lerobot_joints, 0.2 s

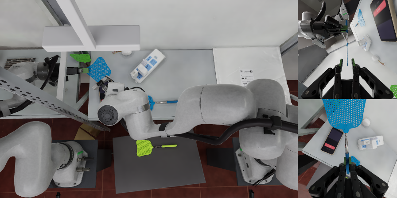R joints 62 37 16 -90 -44 126 62, 280 200 418, 44 2 -90, 58 -77 27, 12. L joints -86 -54 113 -145 -37 120 -104, 394 355 461, 0 -100 0, 43 0 -90, 36. Camera 19 66 1364, 25 0 -97, -2 -100 0
{"right_j1.pos": 61.5, "right_j2.pos": 37.2, "right_j3.pos": 15.5, "right_j4.pos": -89.6, "right_j5.pos": -43.7, "right_j6.pos": 126.0, "right_j7.pos": 61.7, "right_grip.pos": 13, "left_j1.pos": -86.4, "left_j2.pos": -54.0, "left_j3.pos": 112.6, "left_j4.pos": -144.7, "left_j5.pos": -36.7, "left_j6.pos": 119.7, "left_j7.pos": -103.6, "left_grip.pos": 40}

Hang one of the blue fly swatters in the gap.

{"right_j1.pos": 61.5, "right_j2.pos": 37.2, "right_j3.pos": 15.5, "right_j4.pos": -89.6, "right_j5.pos": -43.7, "right_j6.pos": 126.0, "right_j7.pos": 61.7, "right_grip.pos": 0, "left_j1.pos": -86.3, "left_j2.pos": -54.0, "left_j3.pos": 112.6, "left_j4.pos": -144.8, "left_j5.pos": -36.6, "left_j6.pos": 119.7, "left_j7.pos": -103.6, "left_grip.pos": 0}
